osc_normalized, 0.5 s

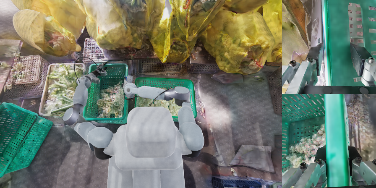R 530 168 263, 51 21 -84, 0 -97 -25, 21. L 721 346 290, 80 -48 -36, -40 2 -92, 39. Camera -29 28 1497, 35 0 -94, -1 -100 -1

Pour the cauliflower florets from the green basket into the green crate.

[-0.104, 0.100, 0.288, 0.005, -0.260, 0.128, 1.00, -0.255, 0.184, 0.468, -0.023, -0.294, 0.033, 1.00]
